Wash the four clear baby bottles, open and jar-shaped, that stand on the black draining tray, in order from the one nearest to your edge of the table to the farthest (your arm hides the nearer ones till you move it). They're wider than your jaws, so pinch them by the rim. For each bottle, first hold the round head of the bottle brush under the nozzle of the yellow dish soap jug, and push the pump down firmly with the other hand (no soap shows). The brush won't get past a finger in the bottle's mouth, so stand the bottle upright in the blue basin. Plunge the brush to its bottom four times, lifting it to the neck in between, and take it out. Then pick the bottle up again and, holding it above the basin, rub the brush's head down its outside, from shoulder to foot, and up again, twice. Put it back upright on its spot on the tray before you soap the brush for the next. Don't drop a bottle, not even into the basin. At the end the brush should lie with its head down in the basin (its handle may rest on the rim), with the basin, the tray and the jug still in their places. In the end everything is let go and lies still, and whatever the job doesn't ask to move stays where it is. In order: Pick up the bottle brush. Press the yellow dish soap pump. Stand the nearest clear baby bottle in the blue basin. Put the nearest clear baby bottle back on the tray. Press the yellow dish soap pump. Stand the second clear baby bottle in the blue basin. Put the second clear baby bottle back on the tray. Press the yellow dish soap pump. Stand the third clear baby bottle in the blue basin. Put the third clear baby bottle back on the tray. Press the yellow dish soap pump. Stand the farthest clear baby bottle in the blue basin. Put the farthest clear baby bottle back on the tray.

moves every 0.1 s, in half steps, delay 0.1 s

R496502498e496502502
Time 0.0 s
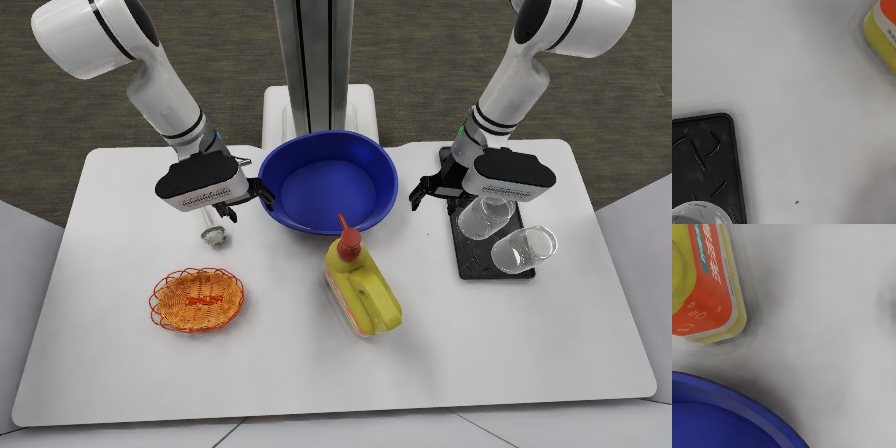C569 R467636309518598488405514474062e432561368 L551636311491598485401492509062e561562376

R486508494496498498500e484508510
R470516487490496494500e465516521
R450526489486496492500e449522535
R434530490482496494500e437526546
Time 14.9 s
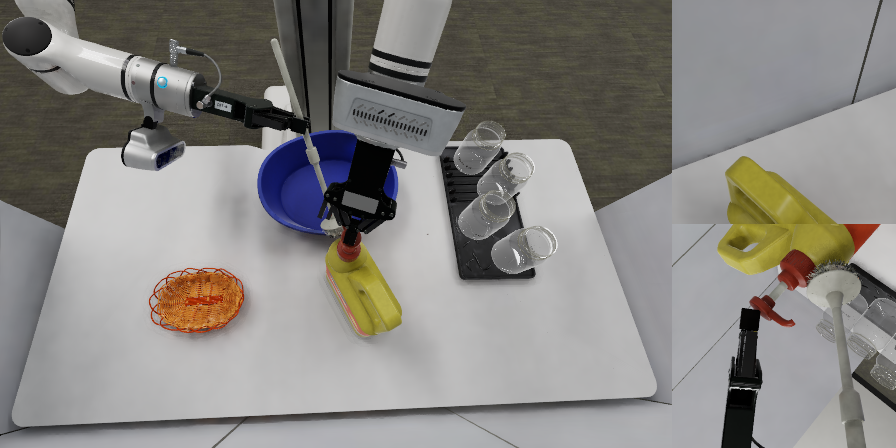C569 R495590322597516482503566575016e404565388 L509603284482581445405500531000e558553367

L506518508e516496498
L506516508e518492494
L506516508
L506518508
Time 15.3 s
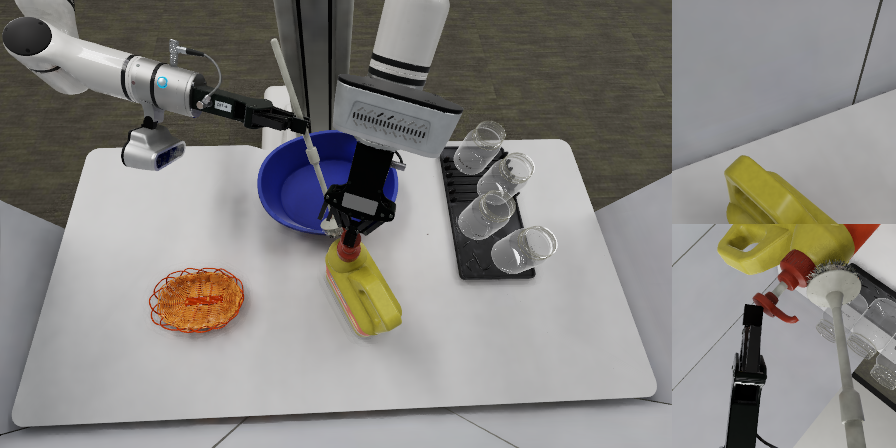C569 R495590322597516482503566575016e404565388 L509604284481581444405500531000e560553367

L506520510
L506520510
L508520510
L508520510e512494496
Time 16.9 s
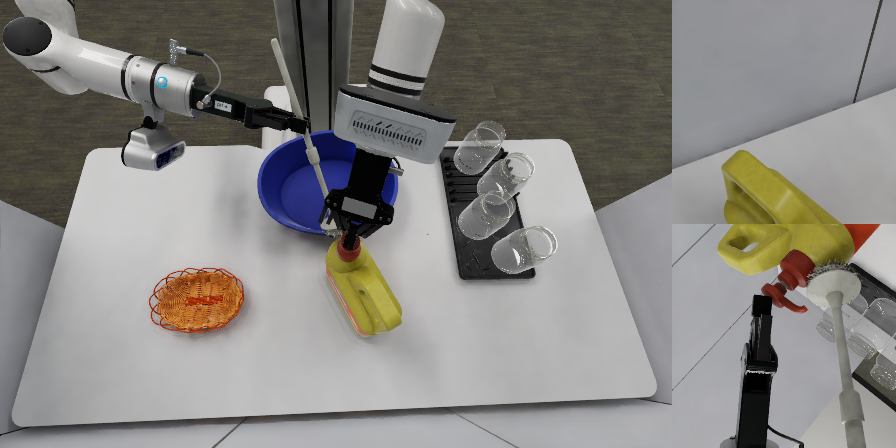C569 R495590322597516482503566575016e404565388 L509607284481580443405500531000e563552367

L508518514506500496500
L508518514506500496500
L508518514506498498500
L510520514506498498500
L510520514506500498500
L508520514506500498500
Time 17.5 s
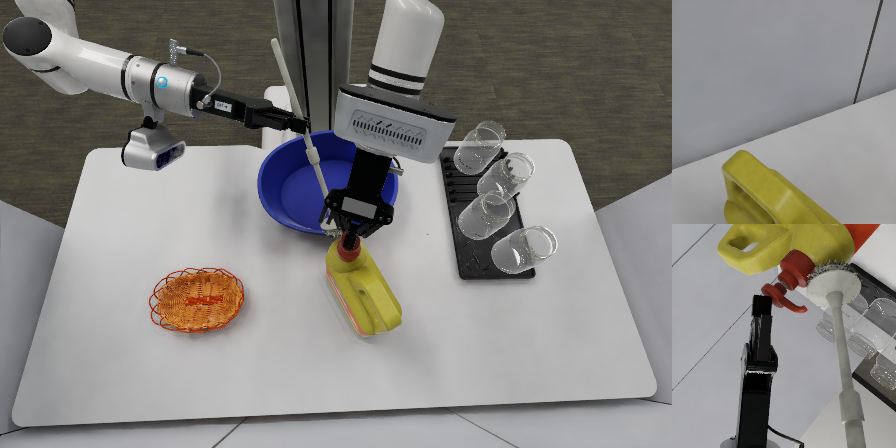C569 R495590322597516482503566575016e404565388 L509607284481580443405500532000e563552367

L508518514506498498500
L510518514506498496500
L510518514506498496500
L508520514508498496500
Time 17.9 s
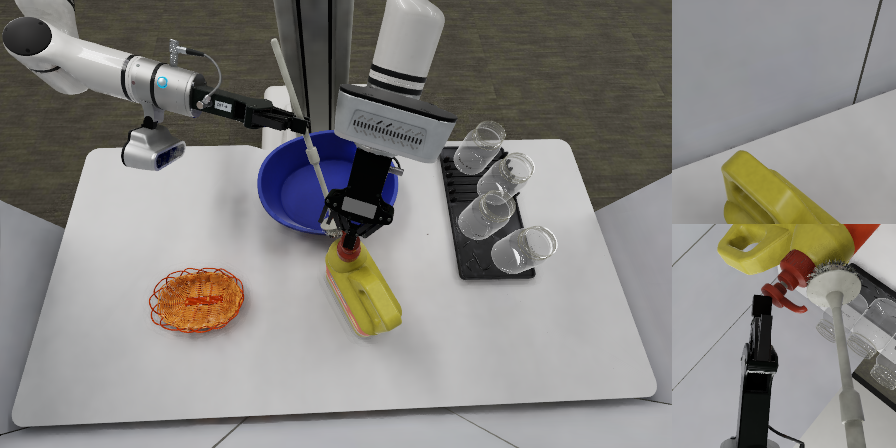C569 R495590322597516482503566575016e404565388 L509607284481580443405500531000e563552367

L508520514508498498500
L508518514506500498500
L508518514506500498500
L510518514506498498500
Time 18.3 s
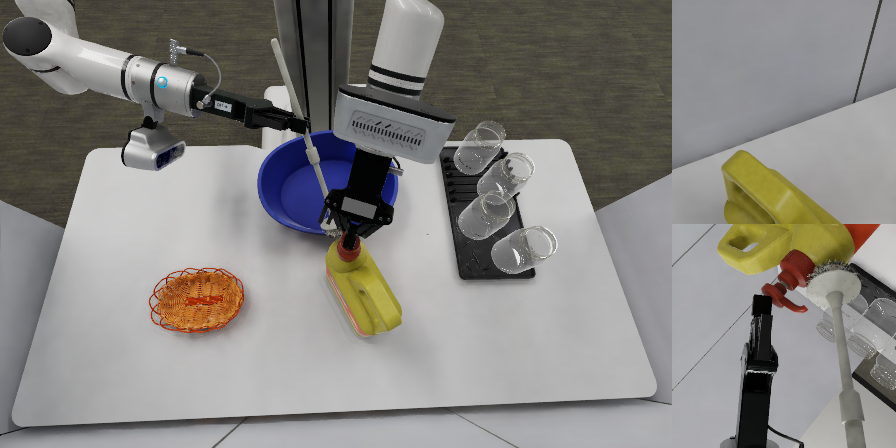C569 R495590322597516482503566575016e404565388 L509607284481580443405500532000e563552366

L510518514506498498500
L508510512506498498500
L506500510506498498500
L506492508506498498500
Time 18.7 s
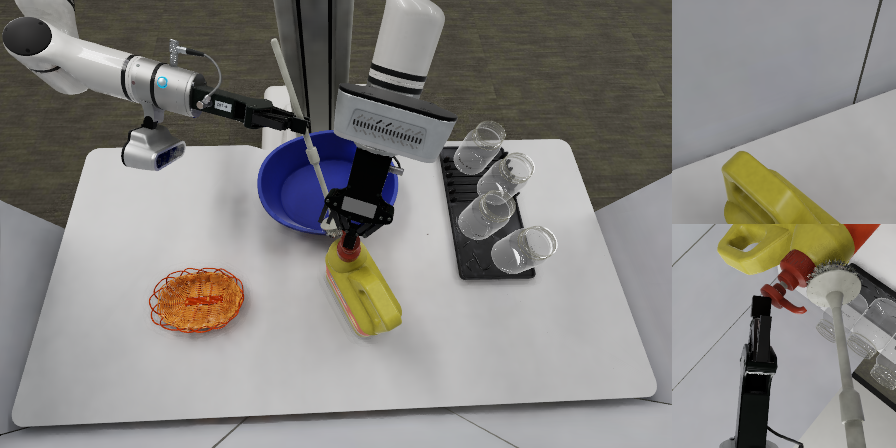C569 R495590322597516482503566575016e404565388 L509606284481580443405500531000e563552366

L506488506506500498500
L504488504
L504486502
L510486506
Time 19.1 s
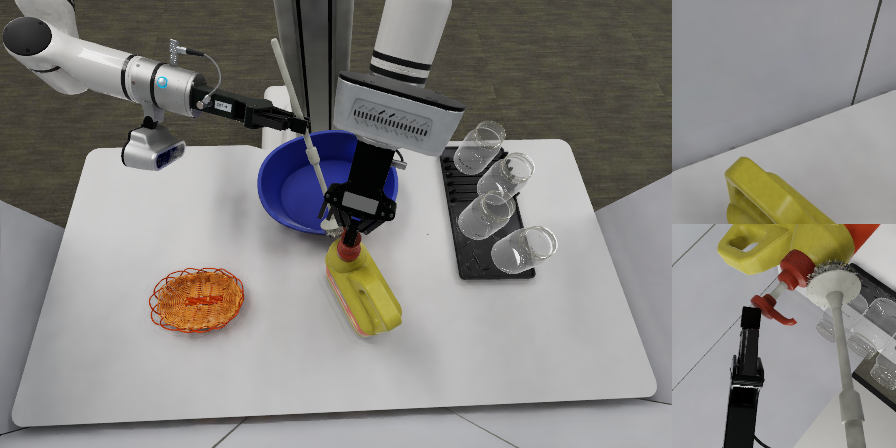C569 R495590322597516482503566575016e404565388 L509603284482582445405500531000e563549364

L514482510
L514480510
L516482510
L516482508
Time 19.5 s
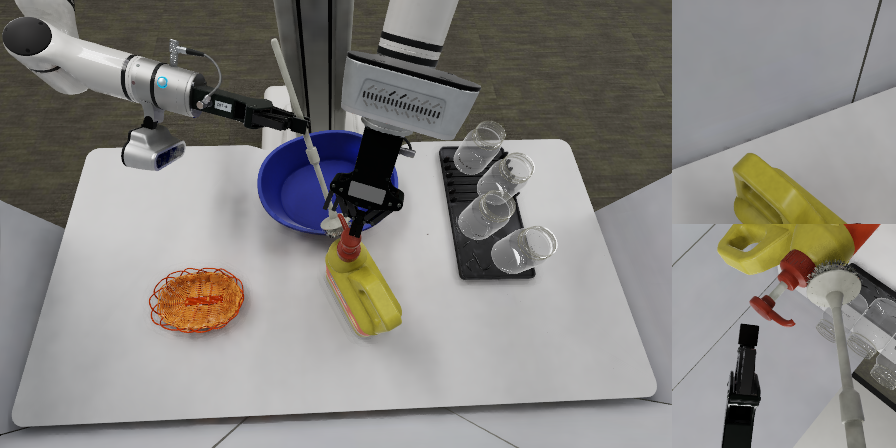C569 R495590322597516482503566575016e404565388 L512599287482582445405500532000e565548364

L516482508
L516482510500498500527
L516482510500498500527
L510488506500500500520
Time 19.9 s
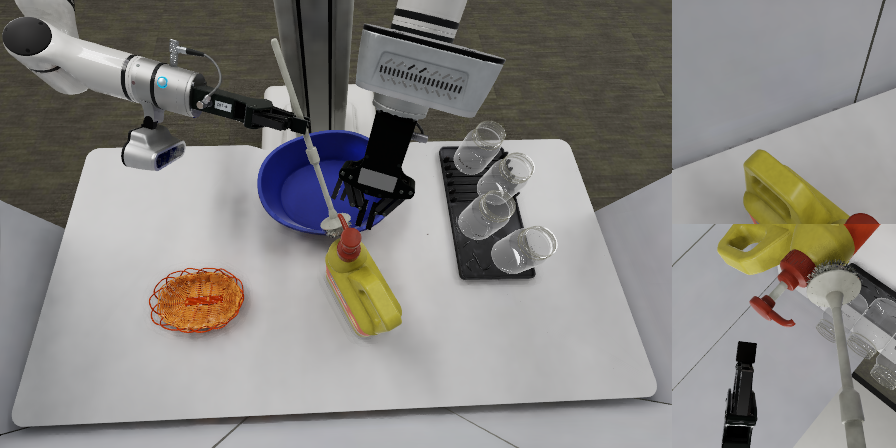C569 R495590322597516482503566575016e404565388 L514595288482582445405500531022e567548364

L506496500
hold
hold
hold
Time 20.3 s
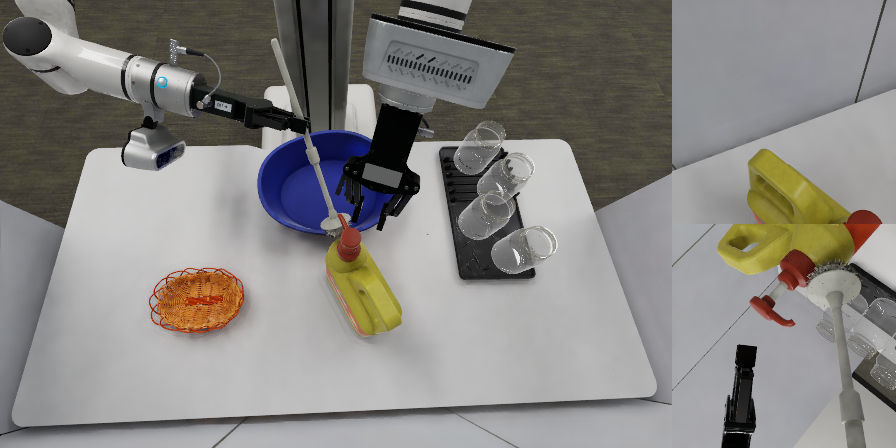C569 R495590322597516482503566575016e404565388 L515595289482582445405500531025e569548365

hold
L506504502e502500500
L518512504502502498500e512504506
L538522509504504498500e528510517
L558530516506506500500e543516529
L577540522506508500500e557520541
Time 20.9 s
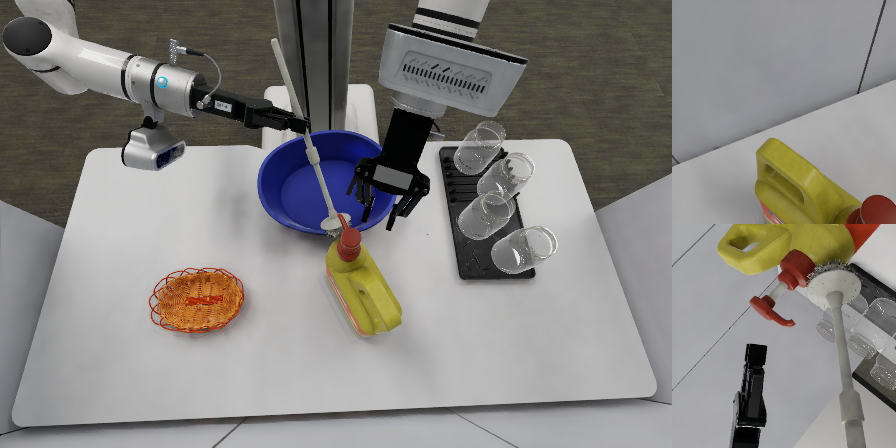C569 R495590322597516482503566575016e404565388 L521598290480583448406500535025e574549368

L591546530506508500500e567520554
L603550541504508498500e572520568
L613550551504508496500e574518580
L620550563504510496500e572514594
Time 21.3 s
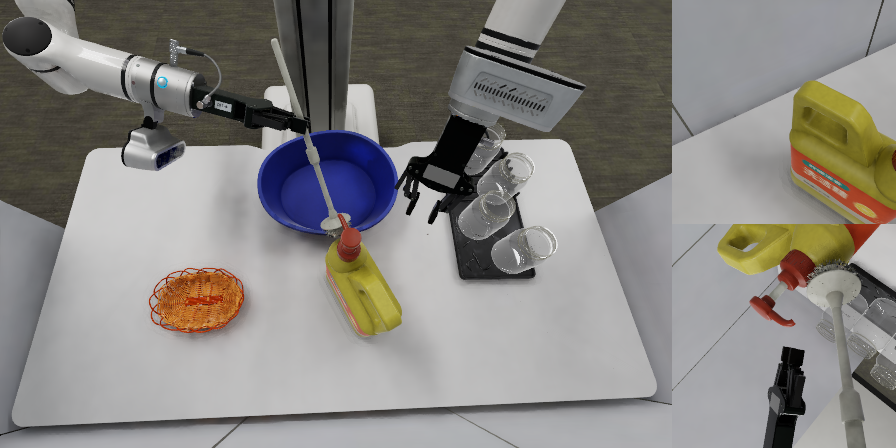C569 R495590322597516482503566575016e404565388 L541608298478585452410501543025e587553381

L624546573500510496500e571508606
L626544585500510494500e565498616
L624538595500510492500e555490619
L615530601500510490500e545480621
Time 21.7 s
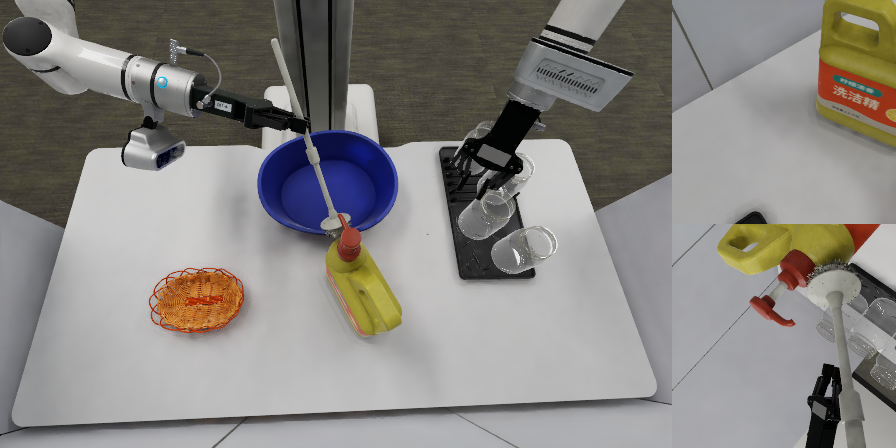C569 R495590322597516482503566575016e404565388 L565616314477585453415506553025e599553403

L605524607500510488500e535470619
L595516607500510488500e525464615
L583510604500508486500e515458606
L571506600500508486500e509456596
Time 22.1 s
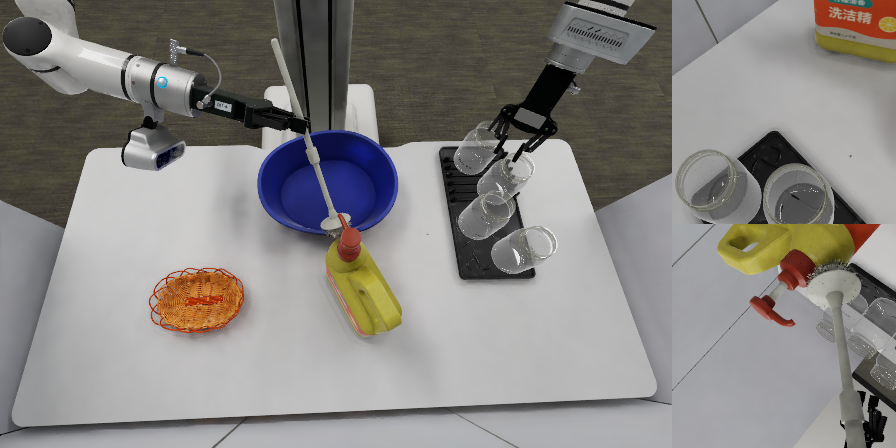C569 R495590322597516482503566575016e404565388 L584619335481587454421514560025e605547425

L560502592500510488500e502456584
L548500579502508490500e498458568
L534498565502506492500e497464552
L523498547502504494500e497472536
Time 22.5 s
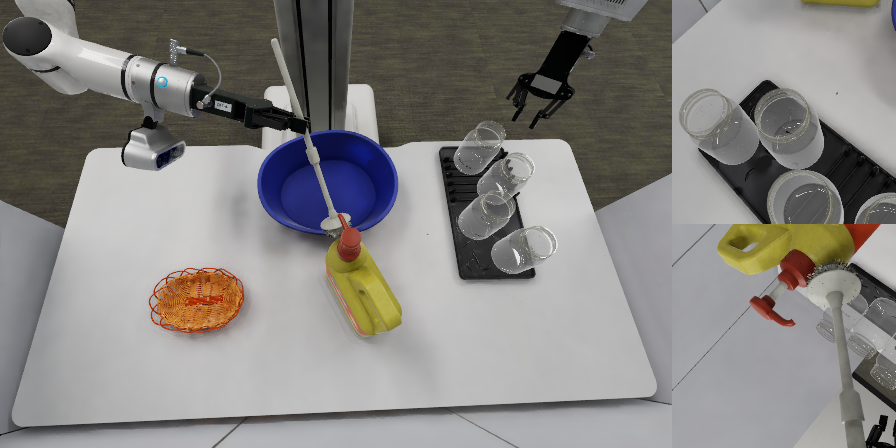C569 R495590322597516482503566575016e404565388 L594619351484588456428520566025e606539439

L513500528e497482520
L506498510e500494508
hold
hold
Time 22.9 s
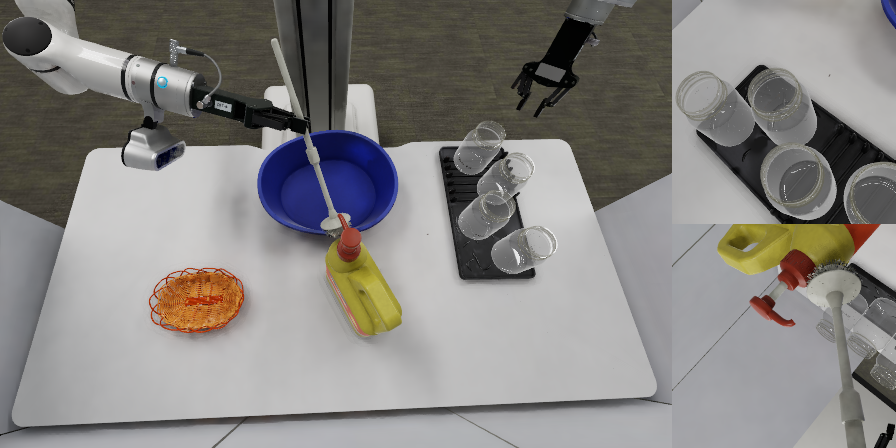C569 R495590322597516482503566575016e404565388 L596618354485589456428521566025e605537443

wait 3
R496500504506502500490 L492508496
R492500508510502502490 L488516490
R488504508510502506490 L486520484
R488504506510502506490 L490518482
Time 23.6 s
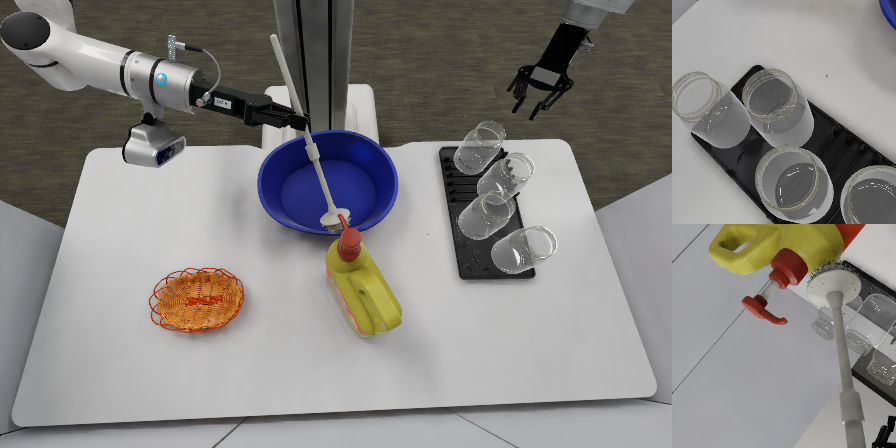C569 R495590324597518482503562579016e402564389 L594621353485589457428520566025e605539441

R488504508510502506490 L490518484
R486504508512504506490 L488518484
R486502508512504506490 L488518484
R486504506510502506490 L488518484
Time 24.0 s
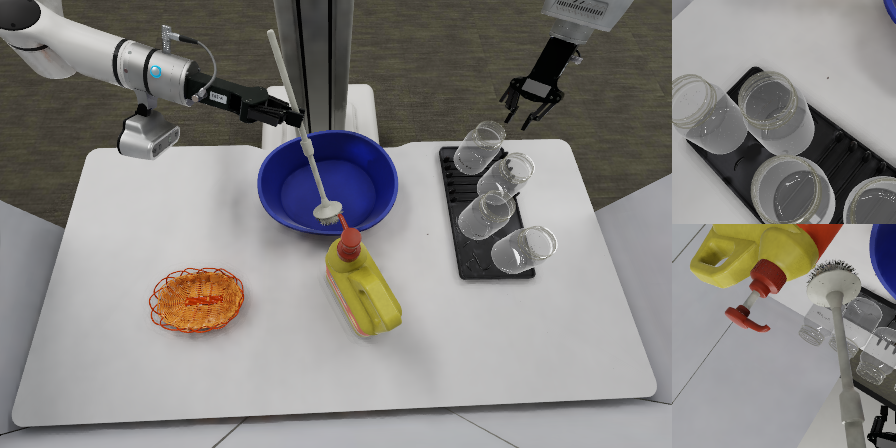C569 R493590326596523482502554584016e399562391 L592625350485589457428520566025e604543438

R488504506510502506490 L490520486
R488504506512502506490 L490520486
R486502506510502506490 L492522488
R486504506510504508490 L494524490
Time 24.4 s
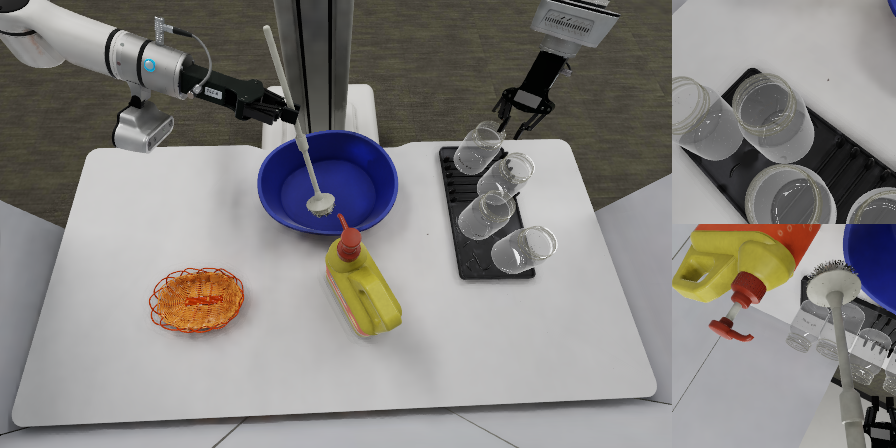C569 R491590327595528483502547588016e396560391 L590629348485589456428520566025e603546436

R486504506512504506490 L496526496
R484504504510502506490 L498526496
R484504504510502506490 L500522498
R486502504512502506490 L500518498
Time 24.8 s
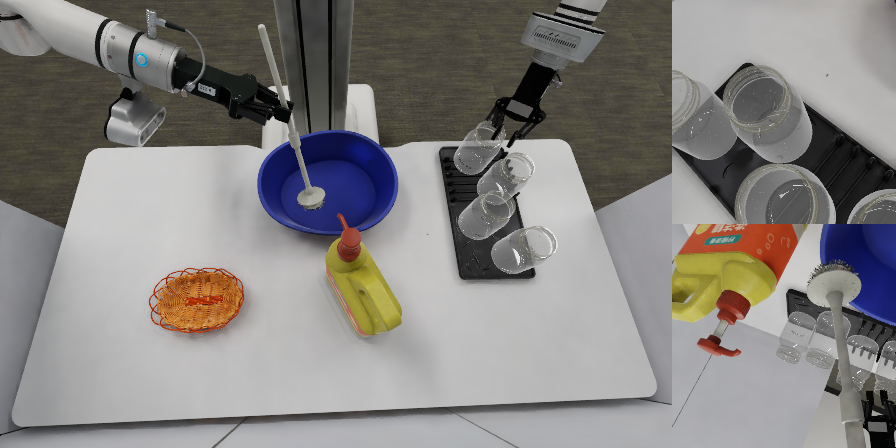C569 R489591328593533484502539592016e393557391 L590634348485589456428520566025e602548436

R486502502512502506490 L500512498498502500474
R488500500510502506490 L498504498500502500474
R488500502510502506490 L498500498500498500485
R486502502508502506490 L500500498500500500494
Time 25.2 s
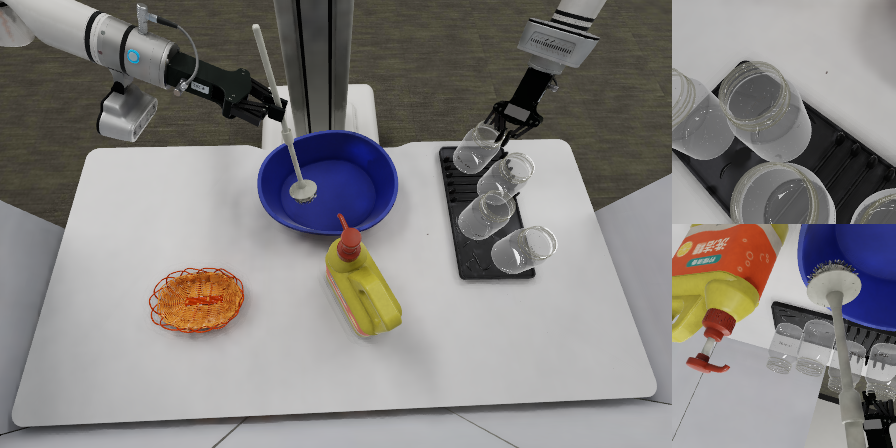C569 R486591329592537486502530595016e390554390 L590636347485589456428521567006e601549435

R486502502510502506490 L500500500500500500494
R486502502510502506490 L500500498500500500494
R486500502510500506490
R488502504510500506490
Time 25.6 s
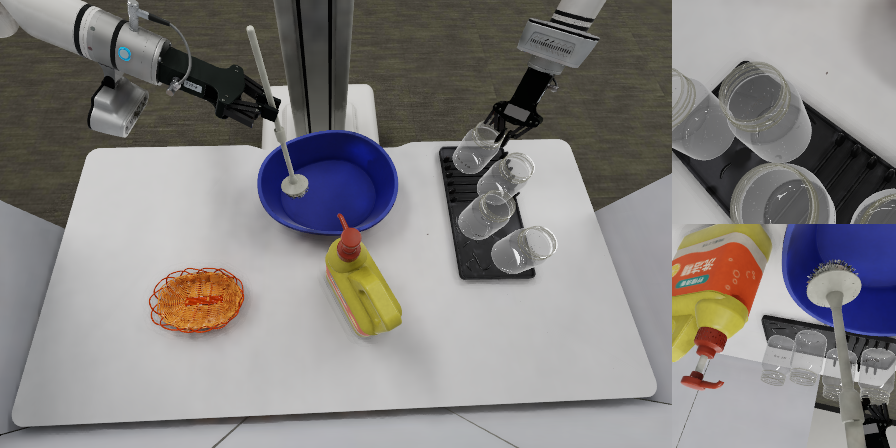C569 R484591330590542488502523597016e388551389 L590636347485589456428521567006e602549435

R488502502510502506490 L502490500
R486502502512502506490 L502478500
R486500502510500506490 L500470500
R486500502510502504490 L500472502
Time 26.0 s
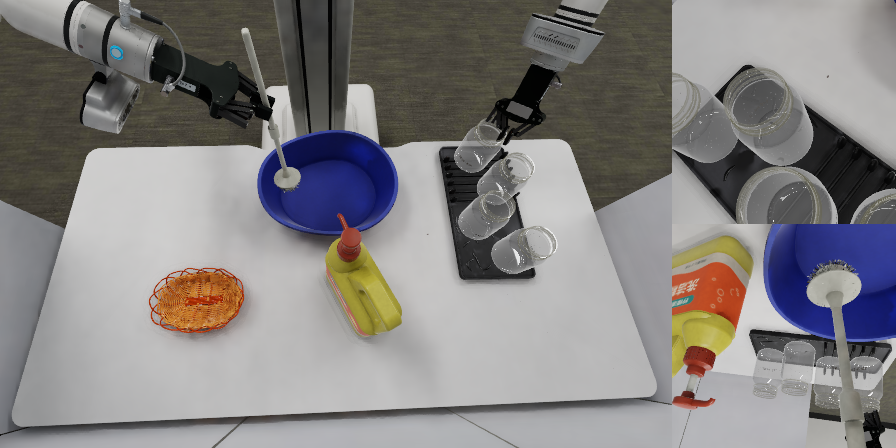C569 R482591330588546491503515599016e387548387 L590632347485589456429521567006e603547435

R486500502512502504490 L502474502
R486502502512502506490 L502472502
R488498502512502506490 L500472502
R488498504512502506490 L500474500
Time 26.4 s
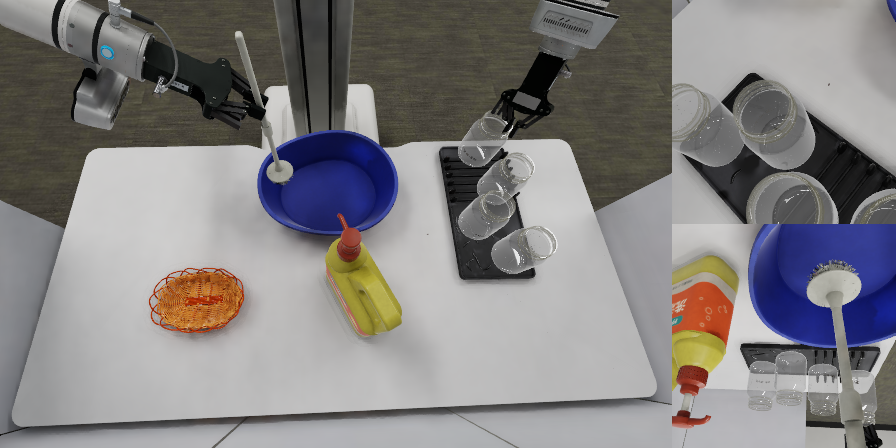C569 R479592331586550493504506600016e386545385 L590626347485589456429521567006e604545436

R492498502506500504490 L502484500
R490496500502500502490 L502486500
R488494502504500502490 L500482502
R486496502 L500482500
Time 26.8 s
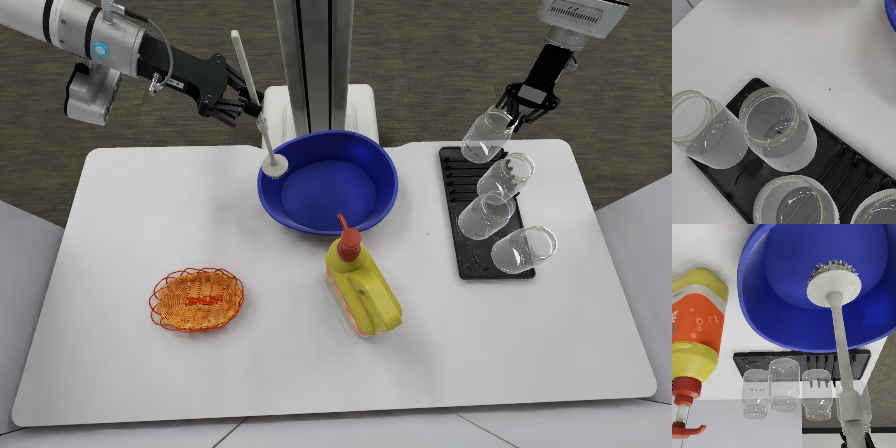C569 R477591332586552495504502600016e385543384 L590623347485589456429521567006e605543436

R484488504 L500480502
R482482506 L500474502
R480482507 L502472500
R480482507 L502472500
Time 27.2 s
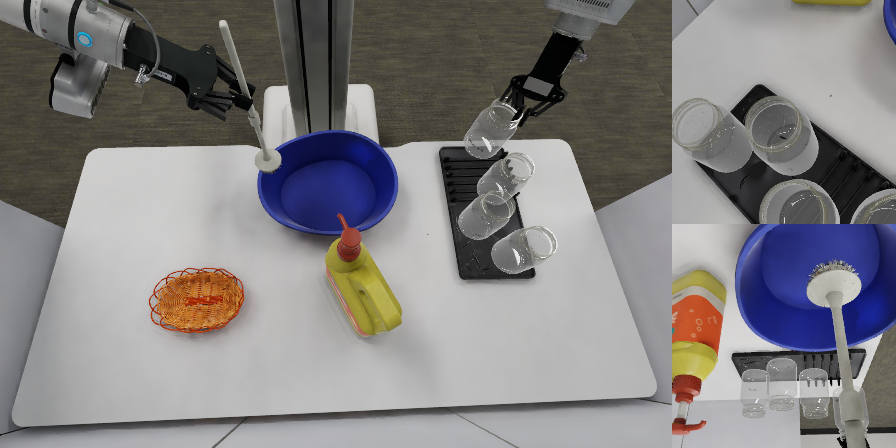C569 R475588333585552496504502600016e383541385 L590618347485589456429521567006e607540436

R482480508 L500472502
R482480508 L500472502
R488488506 L500484502
R494498502 L500496500
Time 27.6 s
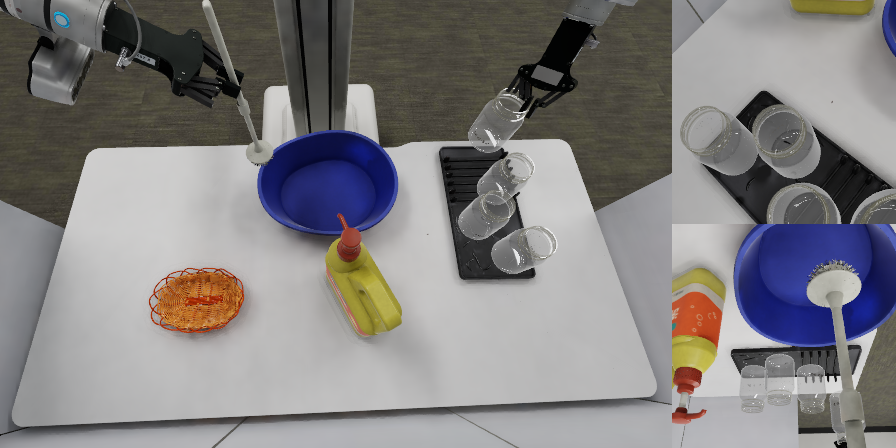C569 R472584334585552496504502600016e382538387 L590613347485589456429521567006e608537436

hold
hold
L494502498e498506496
L474506485500502504494e498518482
L445512469500504506494e495536462
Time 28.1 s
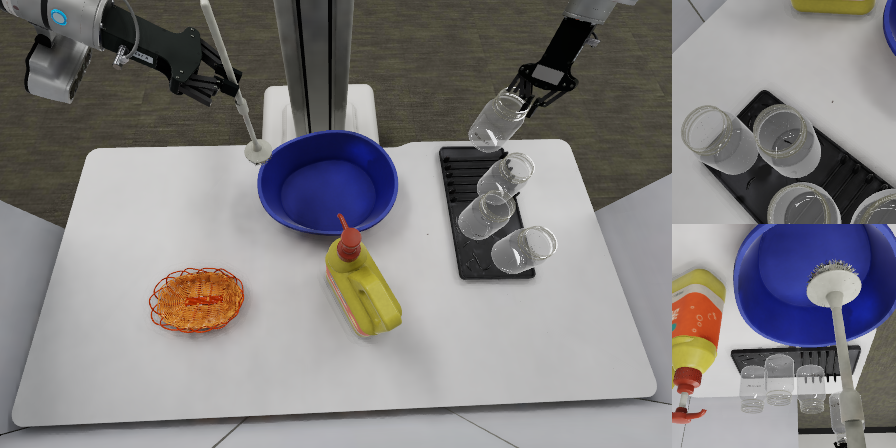C569 R472584334585552496504502600016e381538387 L588614346484589457429520567006e607540433

L419514452502508508494e490554438
L391512441502512510494e480564417
L370508435500514510494e471566401
L350504434500518508494e457564389
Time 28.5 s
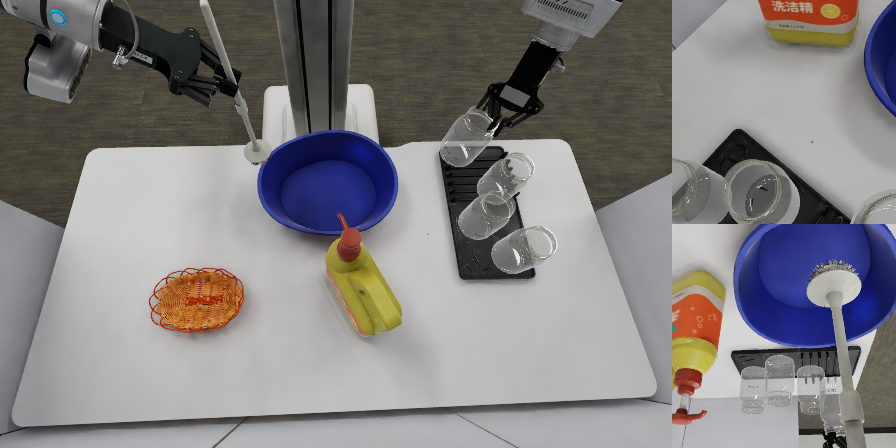C569 R472584334585552495504501600016e381538387 L568617336476589460432514572006e603550419

L338496438500520506494e443556378
L331486448500522502494e429546374
L333478460498524498494e417534380
L339470470496524496494e409522390
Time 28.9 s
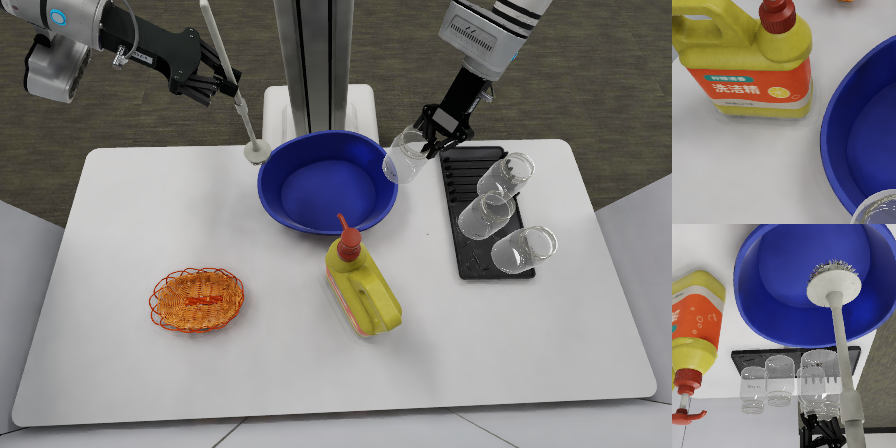C569 R472584334585552496504501600016e381538387 L536616326471589465442513580006e591559397

L350468482494520494494e408512406
L368468493492518494494e412504424
L394470501492516494494e423498442
L424476504494510494494e441496458
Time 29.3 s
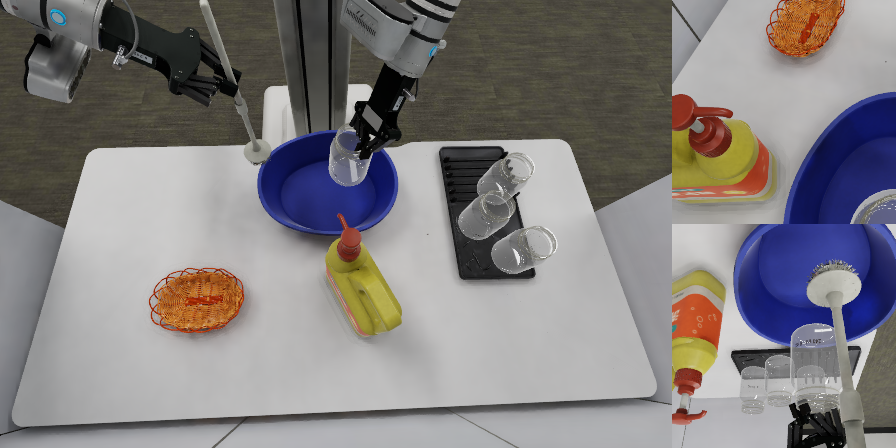C569 R472584334585552495504501600016e381538387 L511610325471589465453519586006e576561381

L454484503496506496494e463496477
L480492501e484498492
L496498500
hold
